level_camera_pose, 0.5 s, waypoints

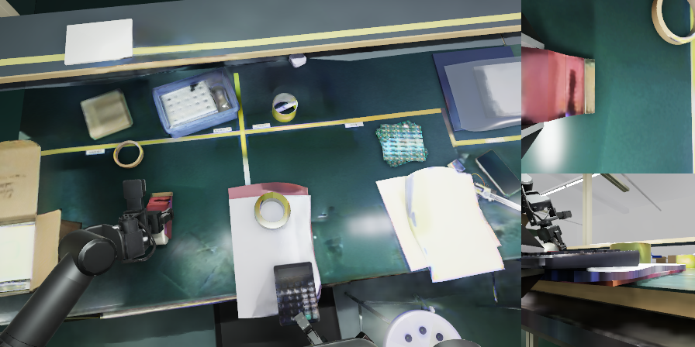R 112 933 -138, -58 -1 82, 0 100 1, 14. L -311 908 156, -2 91 42, 100 -1 7, 67. Camera 960, 0 95 30, 100 0 0
R528733216442499582500600501014 L422727289498591542600499507067

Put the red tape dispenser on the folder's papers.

R529734208442500582500600500030 L422721290497590544600500507026
